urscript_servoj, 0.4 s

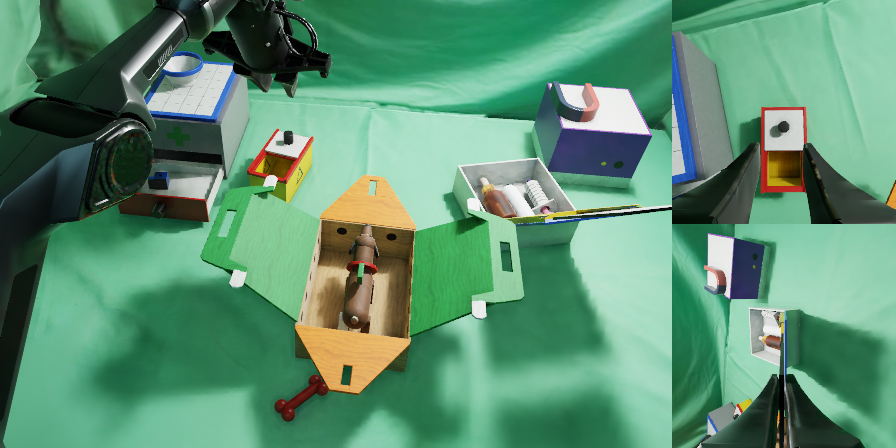R joints -9 60 -48 19 39 57, 298 -295 235, 71 10 -70, -68 -20 -71, 3. L joints -17 132 -138 4 70 -4, 554 145 169, 47 -11 -88, -22 -97 0, 30. Camera -130 16 575, 72 5 -69, 10 -99 4
servoj([-0.1625, 1.0427, -0.8301, 0.3240, 0.6728, 0.9962]) # right
rq_move(248) # right
servoj([-0.2932, 2.3076, -2.4024, 0.0784, 1.2132, -0.0713]) # left
rq_move(179) # left

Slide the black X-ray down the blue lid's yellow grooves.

servoj([-0.1597, 1.0673, -0.8235, 0.3241, 0.6403, 0.9859]) # right
rq_move(255) # right
rq_move(177) # left
